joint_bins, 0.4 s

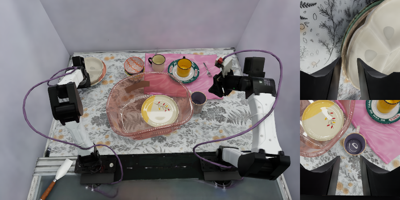R joints -8 66 75 -60 -41 -37, 270 -247 283, 57 58 -58, 71 -70 -1, 33. L joints 10 114 82 -32 -18 -92, 467 410 66, 35 37 -86, 87 19 45, 28. Camera -208 18 982, 51 1 -86, -1 -100 -2

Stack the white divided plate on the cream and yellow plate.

128 128 128 128 128 128 95 128 127 130 128 128 128 0
